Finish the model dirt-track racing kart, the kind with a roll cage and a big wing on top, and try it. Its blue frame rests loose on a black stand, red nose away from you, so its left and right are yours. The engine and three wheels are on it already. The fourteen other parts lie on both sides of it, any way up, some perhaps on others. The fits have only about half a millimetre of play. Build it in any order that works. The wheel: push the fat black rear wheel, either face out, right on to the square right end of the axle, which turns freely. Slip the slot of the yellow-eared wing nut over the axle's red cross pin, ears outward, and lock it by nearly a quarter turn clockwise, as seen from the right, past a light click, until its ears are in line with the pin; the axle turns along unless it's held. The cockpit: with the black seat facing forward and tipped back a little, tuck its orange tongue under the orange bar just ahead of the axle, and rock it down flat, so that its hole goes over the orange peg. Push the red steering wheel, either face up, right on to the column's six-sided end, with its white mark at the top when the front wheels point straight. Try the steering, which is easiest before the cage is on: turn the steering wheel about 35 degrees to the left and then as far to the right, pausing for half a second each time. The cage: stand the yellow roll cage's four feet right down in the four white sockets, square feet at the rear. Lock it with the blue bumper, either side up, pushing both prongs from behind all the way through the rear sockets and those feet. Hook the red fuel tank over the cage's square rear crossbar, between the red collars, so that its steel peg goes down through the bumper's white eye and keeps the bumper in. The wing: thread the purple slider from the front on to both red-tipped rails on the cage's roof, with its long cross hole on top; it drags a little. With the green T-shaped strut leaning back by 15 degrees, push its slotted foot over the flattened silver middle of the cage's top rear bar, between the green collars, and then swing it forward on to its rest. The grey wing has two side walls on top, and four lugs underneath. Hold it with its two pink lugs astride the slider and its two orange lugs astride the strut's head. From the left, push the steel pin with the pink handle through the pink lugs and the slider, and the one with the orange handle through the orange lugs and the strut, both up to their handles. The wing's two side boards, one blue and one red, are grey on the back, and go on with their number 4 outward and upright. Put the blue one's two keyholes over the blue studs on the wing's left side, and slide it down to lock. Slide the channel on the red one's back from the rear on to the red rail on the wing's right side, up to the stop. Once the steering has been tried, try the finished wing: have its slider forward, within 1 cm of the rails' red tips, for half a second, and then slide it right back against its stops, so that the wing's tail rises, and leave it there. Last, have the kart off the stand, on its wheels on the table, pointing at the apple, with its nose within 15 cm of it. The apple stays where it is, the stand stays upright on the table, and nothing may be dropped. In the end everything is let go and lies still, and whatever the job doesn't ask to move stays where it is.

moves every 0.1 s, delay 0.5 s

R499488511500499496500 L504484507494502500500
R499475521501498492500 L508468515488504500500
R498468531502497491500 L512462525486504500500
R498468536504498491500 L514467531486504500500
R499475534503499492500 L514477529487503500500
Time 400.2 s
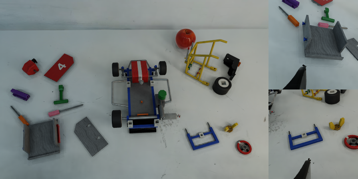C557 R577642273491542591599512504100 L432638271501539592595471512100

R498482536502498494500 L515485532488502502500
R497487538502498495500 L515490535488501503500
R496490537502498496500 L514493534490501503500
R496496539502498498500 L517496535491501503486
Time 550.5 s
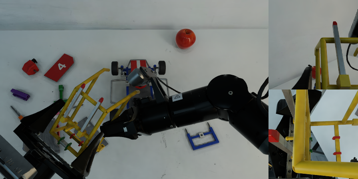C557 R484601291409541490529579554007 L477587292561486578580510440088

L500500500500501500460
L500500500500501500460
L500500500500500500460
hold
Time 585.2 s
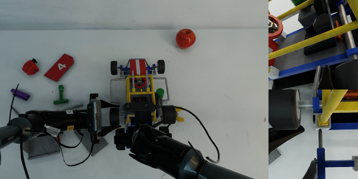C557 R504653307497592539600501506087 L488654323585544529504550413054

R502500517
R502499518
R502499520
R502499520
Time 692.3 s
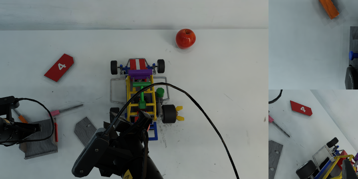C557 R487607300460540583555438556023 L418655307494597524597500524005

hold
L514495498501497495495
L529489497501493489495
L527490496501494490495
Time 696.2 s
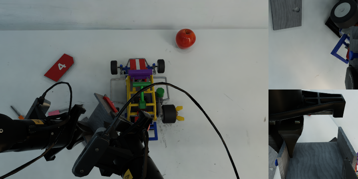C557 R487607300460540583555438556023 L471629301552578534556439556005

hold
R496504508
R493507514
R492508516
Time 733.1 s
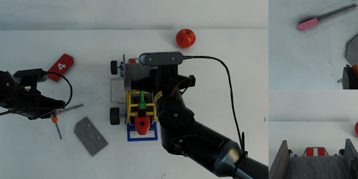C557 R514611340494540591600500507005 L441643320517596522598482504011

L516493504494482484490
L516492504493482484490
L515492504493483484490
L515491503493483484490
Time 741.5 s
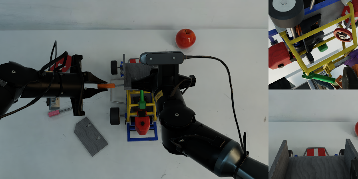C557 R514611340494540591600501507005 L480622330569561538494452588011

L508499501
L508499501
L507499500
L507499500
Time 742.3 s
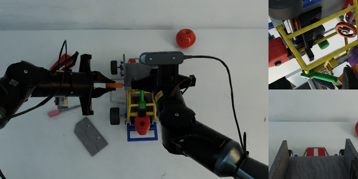C557 R514611340494540591600501507005 L485622330569561538494452588011

L506499501
L507499501
L506499500
L506499500
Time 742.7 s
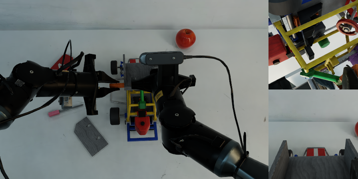C557 R514611340494540591600500507005 L487622330569561538494452588011

L505499500
L503499500
L502499500
L502499500
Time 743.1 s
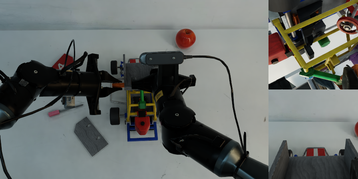C557 R514611340494540591600500507005 L489622331569562538494452588011

L502499500
L502500500
hold
hold
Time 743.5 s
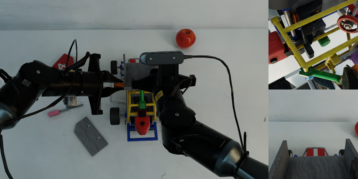C557 R514611340494540591600500507005 L490622331569562538494452588011

hold
hold
L501500499499501500514
L501500499499501500510
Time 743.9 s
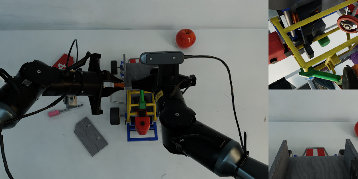C557 R515611340494540591600500507005 L490622331569562538495452587011

L501500499499501500506
L497500500
L496500501
L496500501
L497500501
L497500501
L497500501
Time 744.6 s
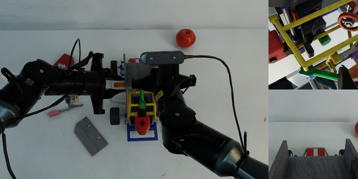C557 R514611340494540591600501507005 L491622331569562537496452587021

L498500501
hold
hold
hold
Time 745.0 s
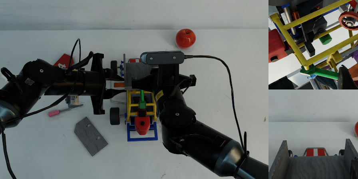C557 R514611340494540591600501507005 L491622331569562537496452588021

L493494496
L485488493
L472488491497499501500
L463490490495498501500
L461495490494498501500
L462503494493497501500
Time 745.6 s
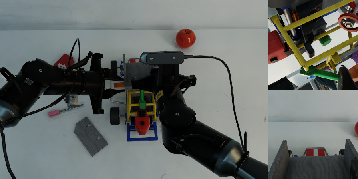C557 R514611340494540591600501507005 L491622331569562537496452588021

L462511496492496501500
L462516498491496501500
L472515498492497501500
L474521498491497501500
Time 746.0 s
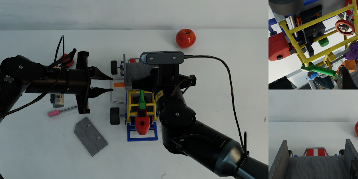C557 R514611340494540591600501507005 L481619329568564536495455589021

L472524500491496501500
L467527501490495501500
L474522500492496500500
L476523500493496500500
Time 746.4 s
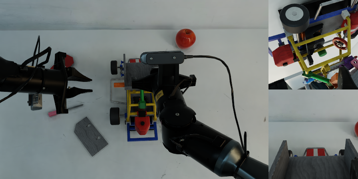C557 R514611340494540591600501507005 L468621329565567535490462592021

L475526500492496500500
L470531501491495500500
L477526499493497500500
L478526499494497500505
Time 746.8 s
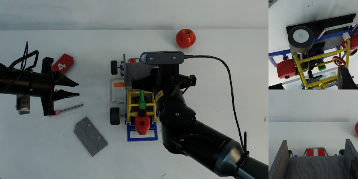C557 R514611340494540591600501507005 L458627329563571532486471594021

L477528499493497499505
L472533499492496498500
L479526498493497499500
L478524498494497498500
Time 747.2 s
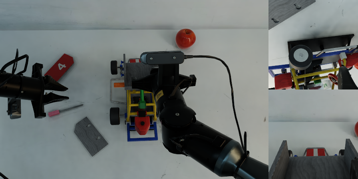C557 R514611340494540591600501507005 L449635330561573530479479595021

L477524498495497498500
L475525499495496497500
L478522499495497497500
L483517499496497497500
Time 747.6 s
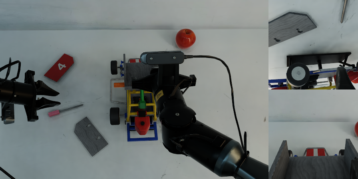C557 R514611340494540591600501507005 L440644331560575528474486595025

L486513498497498497500
L489510498498499497500
L491508498499499497500
L494506498
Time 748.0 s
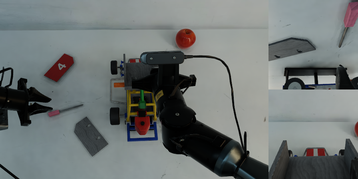C557 R514611340494540591600501507005 L432652330560576526469493595025

L495505499499499498500
L496504499
L496504499499499497500
L496504499499499497500
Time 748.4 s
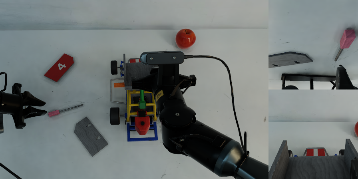C557 R514611340494540591600501507005 L426657329561575525465498594025

L498503499
hold
L502499500
L503499500
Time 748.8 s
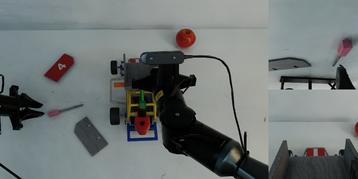C557 R514611340494540591600501507005 L424659329562575525464499593025

L503499500
L502499500
hold
hold
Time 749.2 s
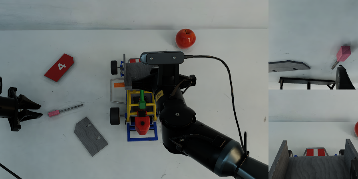C557 R514611340494540591600501507005 L422660329562575525463500593025

hold
hold
L506508502
L511513504
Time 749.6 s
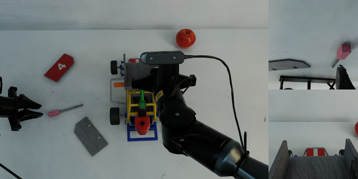C557 R514611340494540591600501507005 L423660329563574525463500593025

L513515505
L514515505
L512514504
L510512504
L509511503
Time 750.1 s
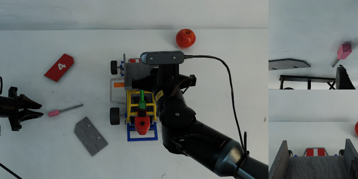C557 R514611340494540591600501507005 L423660329563573525463500593025

L508509503
L508509502
L508509502
L508509502
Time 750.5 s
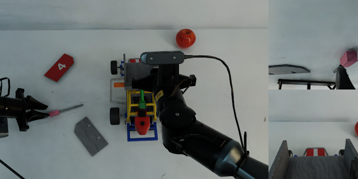C557 R514611340494540591600501507005 L426664331564573525463500593025

L506507502
L504505501
L503504500
L503503500
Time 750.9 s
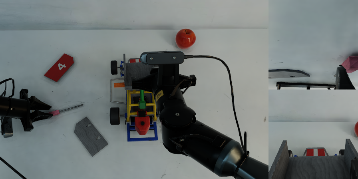C557 R514611340494540591600501507005 L428667332564573525463500593025

L503503500
L502502500
hold
hold
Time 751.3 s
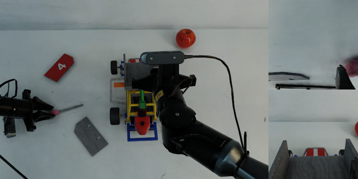C557 R514611340494540591600501507005 L429668332564573525463500593025

L500500500500500500474
L500500500500500500474
L500500500500500500489
L500500500500500500489
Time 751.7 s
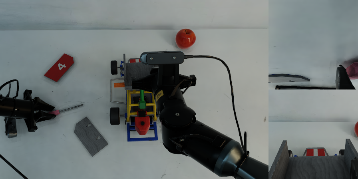C557 R514611340494540591600501507005 L430669332563573525463500593025

L500500500500500500489
hold
L500492500
L500484500
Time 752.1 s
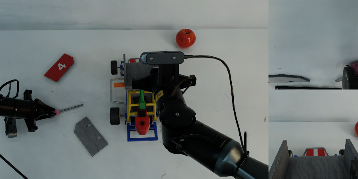C557 R514611340494540591600501507005 L430669332563574525463500593011

L500477500
L500472499
L500478499
L500485499
L499491500
L499493500
L499493500
L499494500
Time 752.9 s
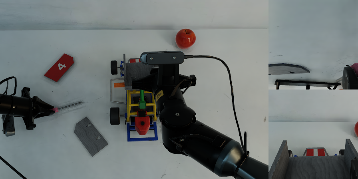C557 R514611340494540591600501507005 L430664332563573525462500593011

L499494500
L499496500
hold
hold
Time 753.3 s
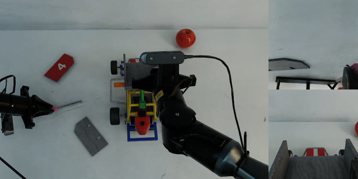C557 R514611340494540591600501507005 L430662332563573525463500593011

hold
hold
L513487505505504501490
L525473510511507502490
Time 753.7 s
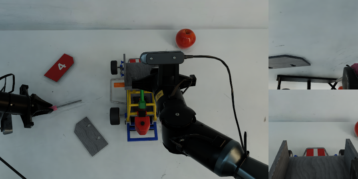C557 R514611340494540591600501507005 L430661332563573525463500593011

L536462513516510502490
L541456515519511502490
L541455516521511502490
L541455517521511502490
L541455516521511502490
L541454515521510502490
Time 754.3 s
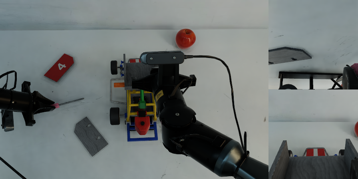C557 R514611340494540591600501507005 L434656333563573526468494595011

L539457513520509502490
L538460512518508501490
L527475509512505501490
L517487508507502500490
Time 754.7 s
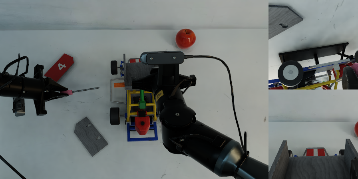C557 R514611340494540591600501507005 L448641337566568531482474595012

L510495506504500500490
L509497506503499500490
L507498506503498500490
L504498506
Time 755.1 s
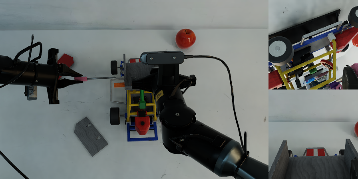C557 R514611340494540591600501507005 L461628340569563536494456590012

L501498505
L501498504
L501499504
L501499504
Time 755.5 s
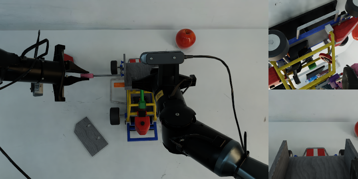C557 R514611340494540591600501507005 L465626341569563536497453588012

L500499503
hold
hold
hold
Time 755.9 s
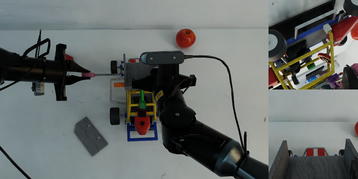C557 R514611340494540591600501507005 L466626342569562537496452588012

hold
hold
R500499499498500500496 L501500498497501499490
R499498499495500500496 L502499497494501499490
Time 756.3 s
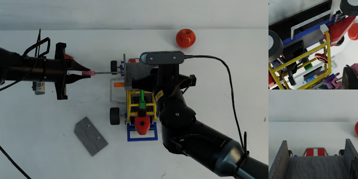C557 R515611340494540591600501507005 L466625343568562539495451587012

R499498499495500500496 L503499497495501499490
R499499499497500501496 L503501498496501500490
L503504498
L501504499
L500505499
L500504500
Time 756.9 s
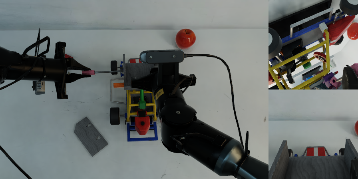C557 R514610340494543590600500507005 L466624343569562538493453588012

L500504500
L500503499
L500503499
hold
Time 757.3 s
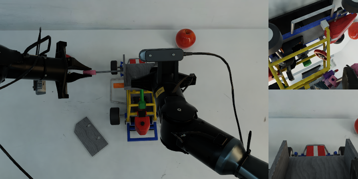C557 R514610339494544590600500507005 L467624342569562538493454589012

hold
hold
hold
hold
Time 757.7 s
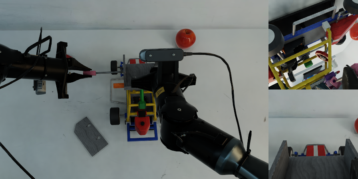C557 R514611339494544589600501506005 L467625342569563536494455589012

L500500499
L500501498
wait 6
L500498500
L500497501
L500498501
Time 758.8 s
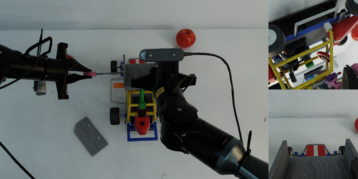C557 R514611339494544589600501506005 L467626342569563536494456590012

hold
hold
hold
L500497501501500501490
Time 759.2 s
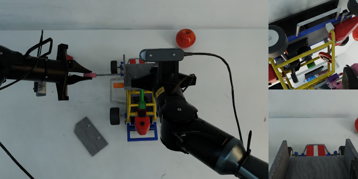C557 R514611339494544589600501506005 L467626341569563535495456590012

L499496501
L499496501
L499498501
L499499502
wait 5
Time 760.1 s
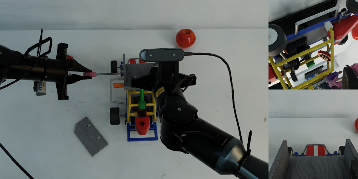C557 R514611339494544589600501506005 L467625341569563536495455589012

hold
hold
L500502500
hold
